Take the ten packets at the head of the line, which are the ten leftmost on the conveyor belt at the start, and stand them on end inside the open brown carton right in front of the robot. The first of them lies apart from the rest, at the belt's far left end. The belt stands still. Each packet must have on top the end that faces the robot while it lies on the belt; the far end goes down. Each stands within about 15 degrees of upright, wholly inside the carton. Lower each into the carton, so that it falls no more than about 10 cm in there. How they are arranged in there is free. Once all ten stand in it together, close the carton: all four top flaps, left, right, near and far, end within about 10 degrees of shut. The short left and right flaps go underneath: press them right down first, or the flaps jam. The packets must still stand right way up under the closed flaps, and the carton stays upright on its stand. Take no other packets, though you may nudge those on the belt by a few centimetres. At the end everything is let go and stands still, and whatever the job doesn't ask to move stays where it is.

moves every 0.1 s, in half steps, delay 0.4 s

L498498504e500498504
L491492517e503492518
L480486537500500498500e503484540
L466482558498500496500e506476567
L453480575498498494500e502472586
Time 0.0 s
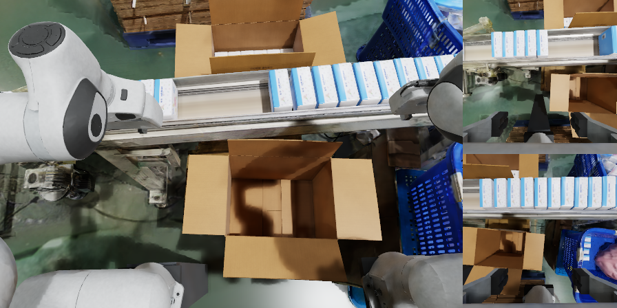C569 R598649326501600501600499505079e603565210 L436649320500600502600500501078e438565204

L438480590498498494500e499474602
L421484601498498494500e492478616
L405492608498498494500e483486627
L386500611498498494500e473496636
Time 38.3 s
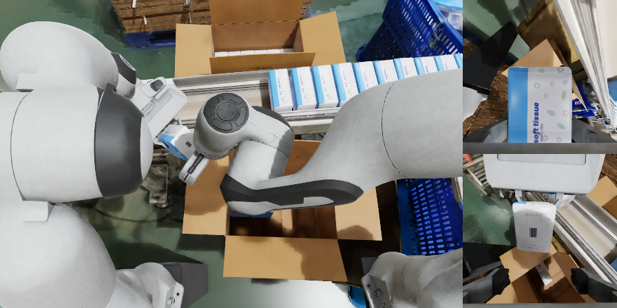C569 R479677318479597515556499583077e577566268 L456691332562563452563498578048e449571279

R490492505502504502500 L515500493496496498500
R492494503 L512498495
R496498502 L506498498
hold
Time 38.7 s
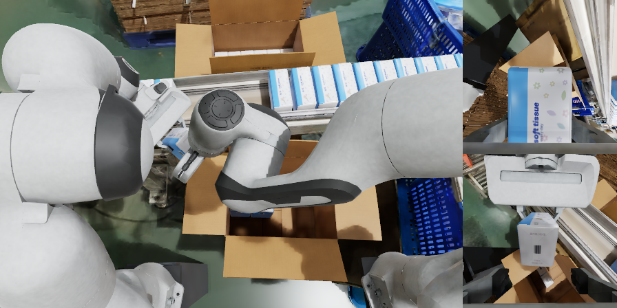C569 R477675319478596516557500582077e577566268 L459691330564560452560500580048e449571278

hold
hold
hold
R492514505
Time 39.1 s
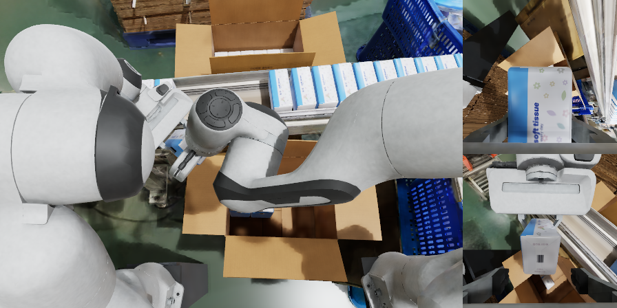C569 R475674319477596517558500581077e576567268 L461691330565559452559501581048e449571278

R483526511
R479534515 L500500500500498498507
R479530515
R481526513
R479528513
R487518509500500502468
R496506506500500502468
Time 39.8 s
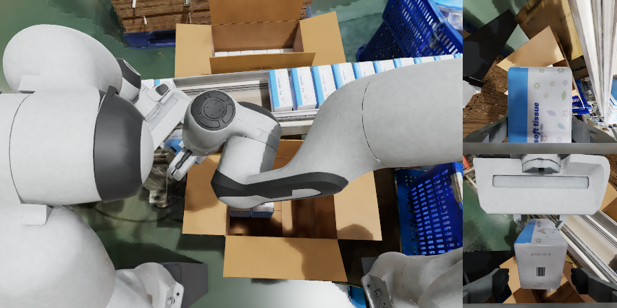C569 R472680321478596516558500581077e573570273 L461691330566559453558500581049e449570278

R502496500500500500481
hold
R502498498
hold
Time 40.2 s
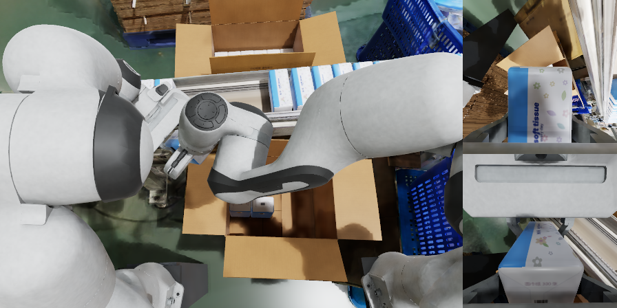C569 R470684323477596516558500581055e570573277 L461691330566559453559500581049e449570278

L500500500500500500530
L500500500500500500530
L500500500500500500519
L500500500
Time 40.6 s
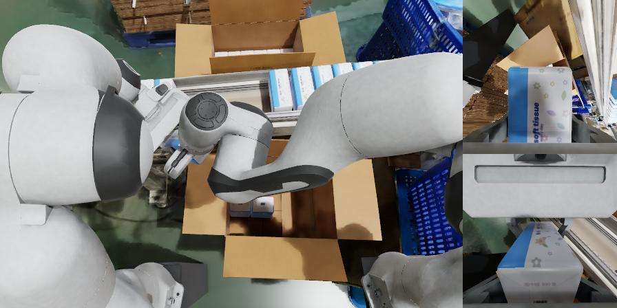C569 R470684323477596516558500581048e570573277 L461691330566558453559500581049e449570278

L483486513
L466470524
R515514485498494496500 L452466533500502502500
R532526472497490490507 L452474531502504502500
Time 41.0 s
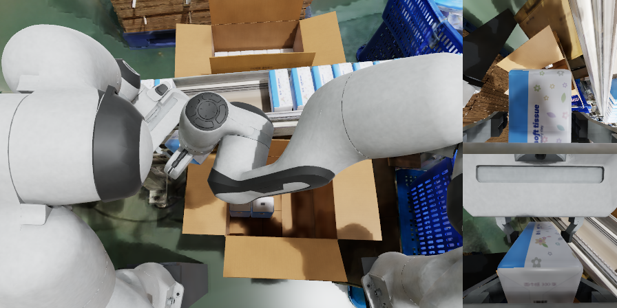C569 R470683323478596516558500581048e570572277 L461691330566558453558500581078e449570278

R542530465495488488500 L456492531512514507500
R542524469497488488500 L452502531519520509500
R546522473497490488500 L450508533523522512500
R550522475497490488500 L450510531523522512500
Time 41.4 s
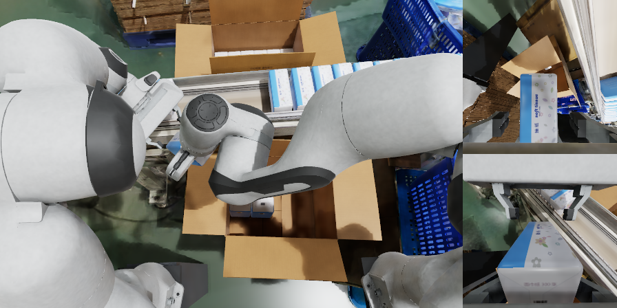C569 R472686321479597515556499583049e570572276 L454686335565560453559500581076e447570279

R553518482495488488500 L450510533521522511500
R555516484495488488500 L450510533521522511500
R555514486495488488500 L448510533523522512500
R555514488497490488500 L448510531523522512500
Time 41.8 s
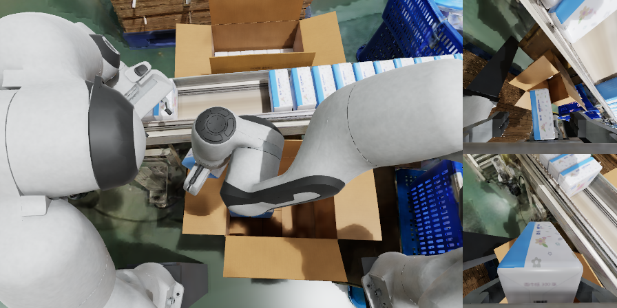C569 R481691315487599510549497587049e572571275 L444686342554570454570493572076e447571280

R557512490497490488500 L452510531521522509500
R557512492497488488500 L450512533521522509500
R557512492497488488500 L450514533523520512500
R557512492497488488500 L450512533523520512500
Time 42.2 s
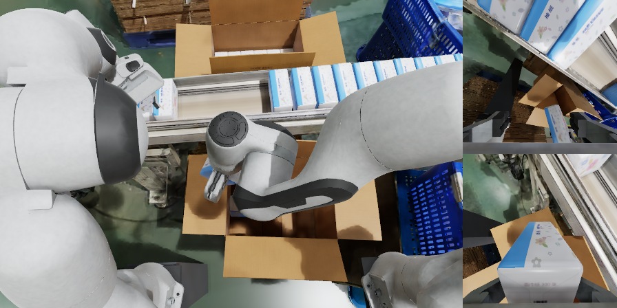C569 R492695311496600506540496591049e575569274 L433688349541582459581488558076e447572281

R557512492495488488500 L452512531523522512500
R559512492495490488500 L450514531523522512500
R557512492497490488500 L450516533523522512500
R557512492497488488500 L452516531523522512500
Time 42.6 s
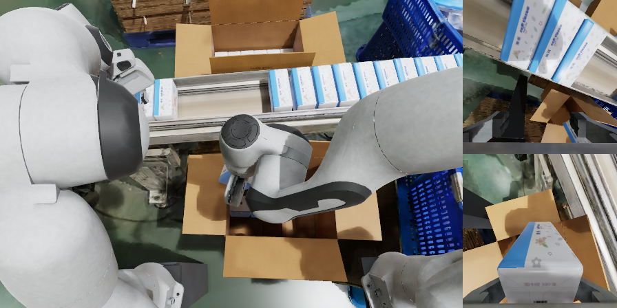C569 R504698310505600503532495595049e578567272 L423691356528591469590486542076e447573283

R559512492497488488500 L452516533521520511500
R558512496497488488500 L454516533523520510500
R558512496499488488500 L452518533523522510500
R557512494497488486500 L452518533523522510500
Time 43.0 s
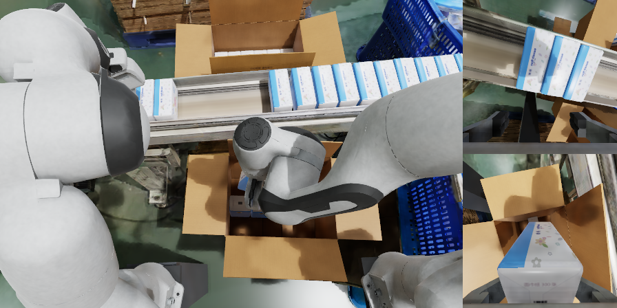C569 R516701307514599500523497597049e580566270 L412693363516597482596488524076e446574284

R534506498499494492500 L475512518514512505500
R530506500498494494500 L495504508
R532506498500492494500 L506498500
R540508495499494492500
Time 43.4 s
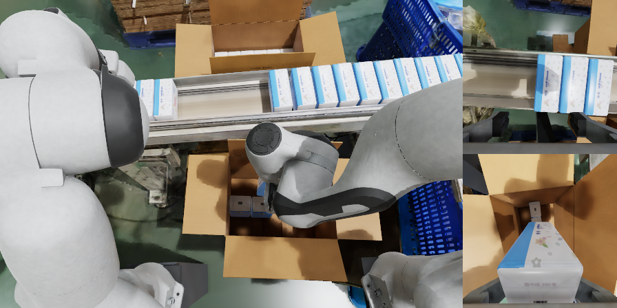C569 R530705305524597499513498599049e582565269 L400696370505600498600495505076e445576287

R520502499
R516502501500496496500
R518502501500496496500
R520504499500496496500
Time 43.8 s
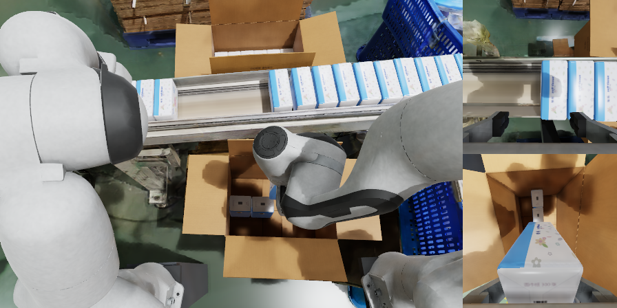C569 R535706305528596498509499600049e582565269 L400697371505600500600495504076e445577288

R516502501500496496500
R516502501
R516502501500498496500
R516502501500496496500
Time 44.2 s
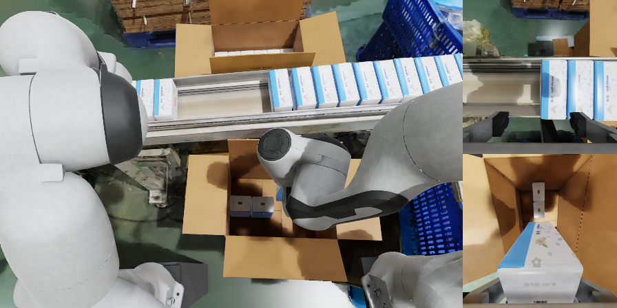C569 R539707304531595498506500600049e583564268 L400697371505600500600495504076e445577288

R510502501
R504500502
hold
hold
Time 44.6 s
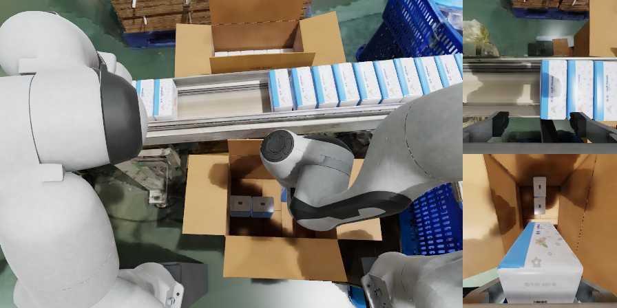C569 R542708304533594498504501600049e583564268 L400697371505600500600495504076e445577288

hold
R502524502 L500510506
R502548502 L501520510
R500568500 L501530514
R498566504 L501530516
R498560504 L499526516
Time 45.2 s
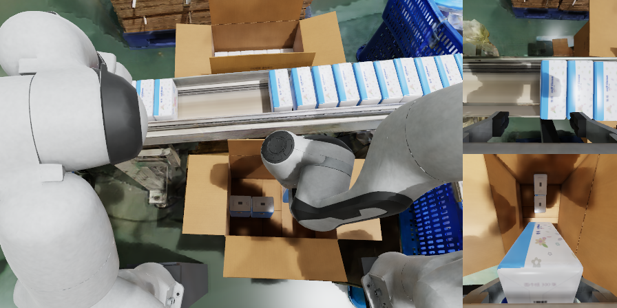C569 R543708304534594499503500600049e583565270 L400697371505600500600495504076e445577289

R498560500 L499524516
R498562502 L499526514500502500500
R498562504 L501528514
R498562502 L501528514
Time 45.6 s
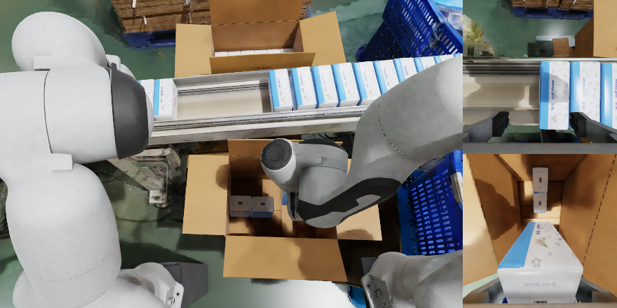C569 R543720304534594498504501600049e579571281 L401702374505600500600495504076e445580292

R498562500 L499528516
R498562502 L499530512
R498562504 L500534506
R500562502 L490524501
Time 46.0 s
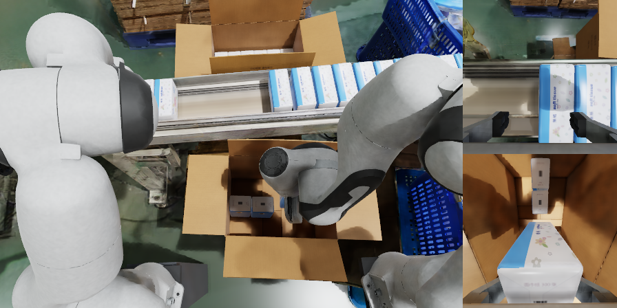C569 R543732304534594498504500600049e573580290 L401707376505600500600495503076e446584296

R498562502 L480512501
R498562502 L466508500
R498562502 L460510499
R500562500 L474500500
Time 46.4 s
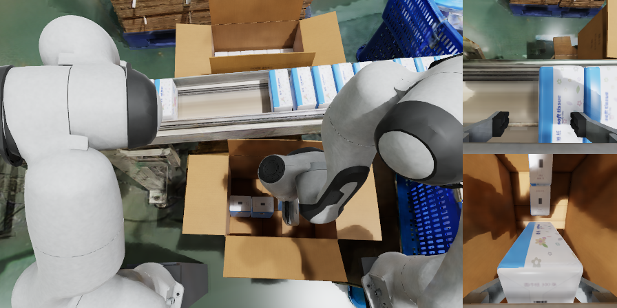C569 R543745304534594498504500600049e566590297 L401713377505600500600495503076e445588299

R500562502 L488488499
R498562502 L518484503
R498562502 L534484504
R496562502 L534496504
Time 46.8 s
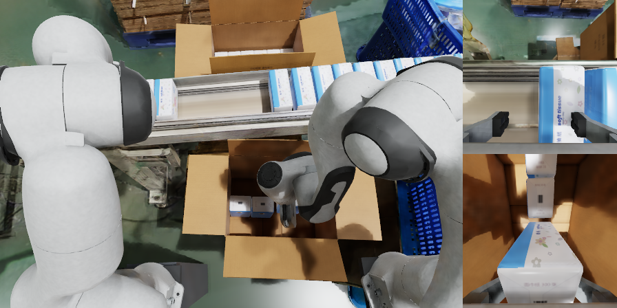C569 R543757304534594498504500600049e560602302 L396713378506600501600494503077e443589300

R494562502 L520506503
R490562501 L504524502
R486560501 L502540502
R490548501 L500542502
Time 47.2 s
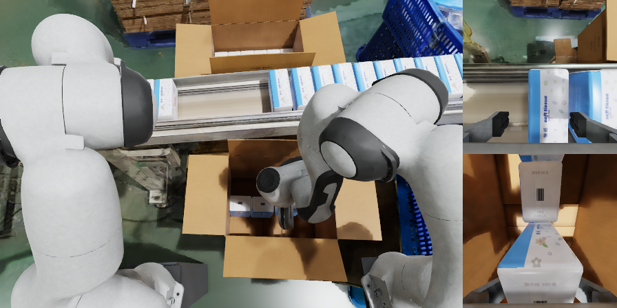C569 R543769304534594498504500600049e555613304 L400711379506600500600494503077e444588299

R494538502 L500532504
R498518502 L500512504500502500468
R498508500 L498506504500502500468
R498500500500500502520 L498504502500500500482
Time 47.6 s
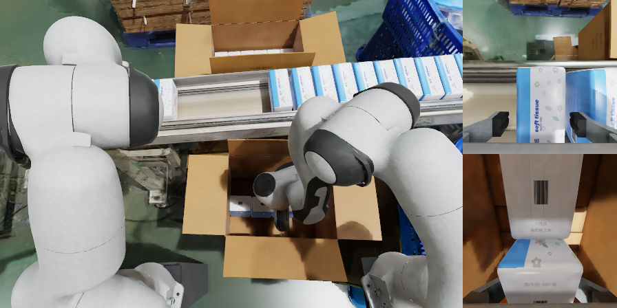C569 R541781304534594499503500600049e552624305 L402716378505600500600495503077e446590300

R500500500500500500520 L498502502
R500498500500500500514 L498504502
L498504502
R496468498 L498490502
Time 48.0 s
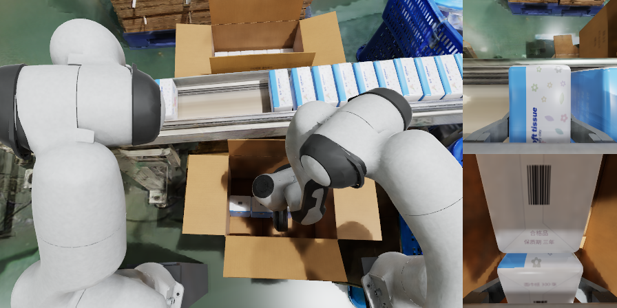C569 R541785304534594499503500600051e551628305 L402718379505600500600495502047e445592302

R492440497 L498476500
R490420499 L498464498
R496446500 L500472496
R502454496 L498476496
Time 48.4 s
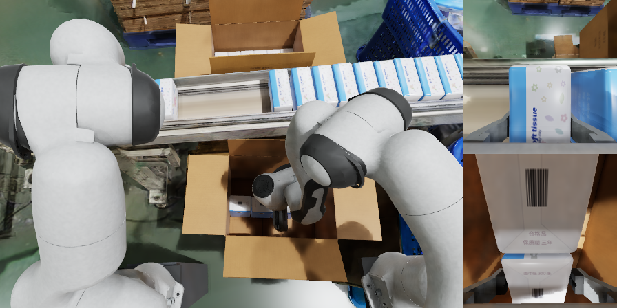C569 R541784304534594499503500600069e551627305 L402718379505600500600495502048e445592302

R506446494 L498474498
R504422498 L498464498
R504444498 L500472496
R506452496 L498476496
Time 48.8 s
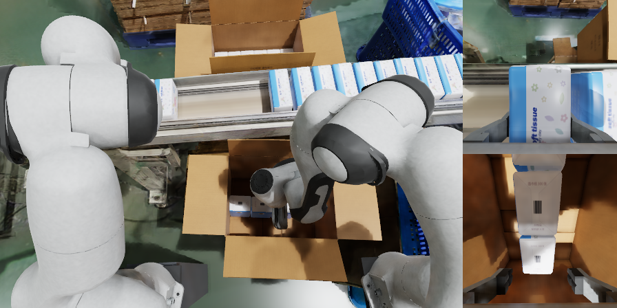C569 R539772305534594499503500600068e554615304 L401713379506600500600494502048e445589300

R506448494 L498474496
R506422498 L500462496
R504442498 L500472496
R502452496500502502510 L500476494
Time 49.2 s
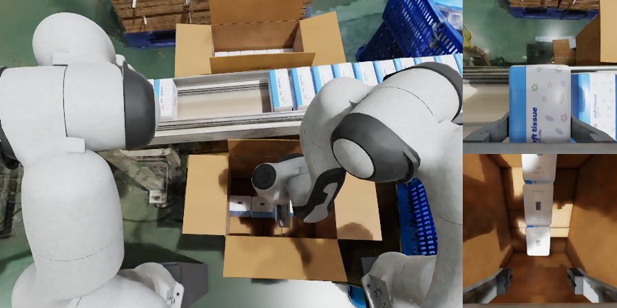C569 R540759304534594499503500600068e559602301 L401708379505600500600495502048e445586297

R500448496500506506510 L502474494
R502424498501506508508 L505464492
R506442496502504506500 L503472492
R500452494502504506500 L507480488496498500500
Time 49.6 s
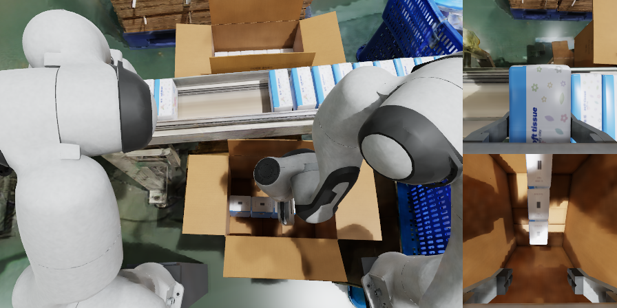C569 R540747304534594499504499600069e565592297 L401703379506600500600494502048e445583295

R492446497499506508500 L511478487492496497500
R494424502501506510500 L517468485490496497500
R502446500502504506500 L509474489494496498500
R488458497502504506500 L509482489494496498500
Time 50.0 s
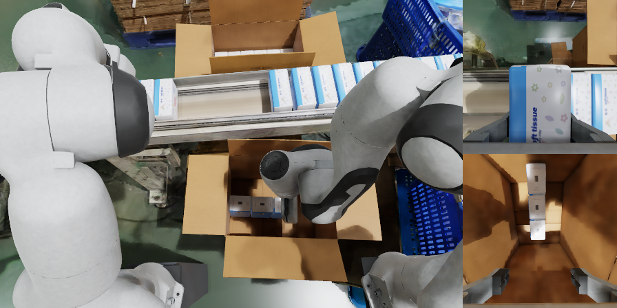C569 R541735304529596500507498600076e571582291 L401698378506600500600494503048e445580292

R470454502501506508500 L513482485492496497500
R463432510503508510500 L517472481492496497500
R482452503502504504500 L511476487
R478470501500504506500 L520480477488492495500
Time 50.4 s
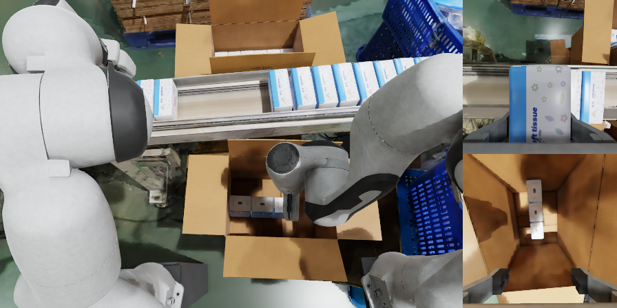C569 R539724305524597501511497599076e578573283 L404693376508600496600492506048e446578289

R466472506499508508500 L530476470479486491500
R453460511503508512500 L542470465475484488500
R453460509503508512500 L540474465477484490500
R453468507503510514500 L541494461475484490500
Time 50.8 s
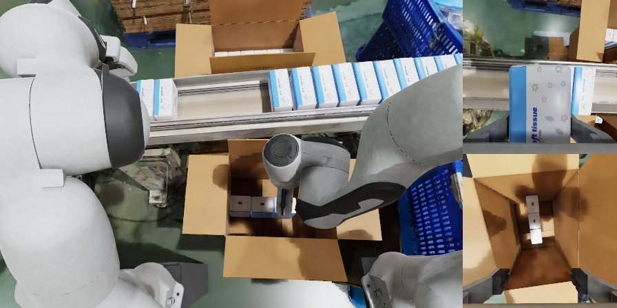C569 R533713306518598502516495599076e581567275 L407690373511599491599490511048e446575286

R453470511503510514500 L545500461475484490500
R453468511505510514500 L544502465477484488500
R451466511505512514500 L544504465477484488500
R451466511505510514500 L544506465477484488500
